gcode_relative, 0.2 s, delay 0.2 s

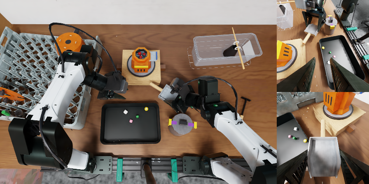R 291 -103 99, 40 63 -67, 82 -57 -4, 70. L 271 96 179, -16 -74 -66, -98 21 0, 34. Camera 64 35 789, 33 1 -94, 1 -100 0

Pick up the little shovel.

T1 G91 G1 X-19.6 Y15.8 Z4.8 A-0.2 B0.6 C6.8 S29.3
T2 G91 G1 X0.0 Y0.0 Z0.0 A0.0 B0.0 C0.0 S34.2
